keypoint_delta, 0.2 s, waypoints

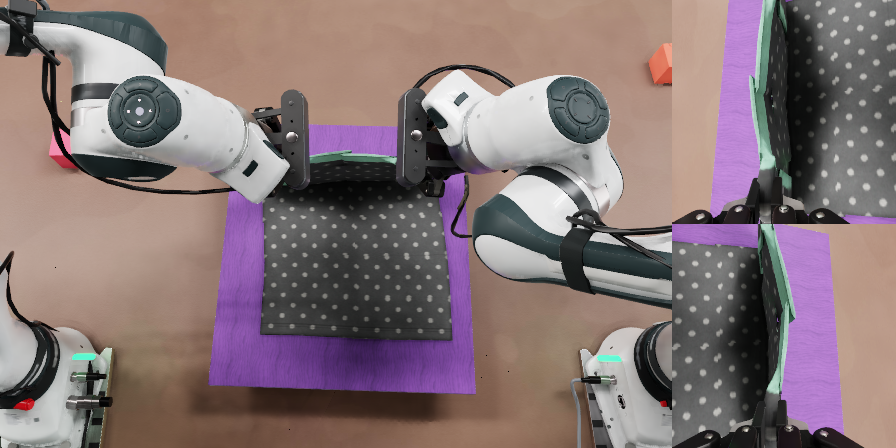R 109 775 388, -37 89 29, 3 -30 95, 12. L -86 768 386, 30 91 30, 1 31 -95, 12. Camera 1032, -1 94 34, 100 1 0

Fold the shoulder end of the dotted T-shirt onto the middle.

R514519438499492527497496503 L493526441502491526503496503
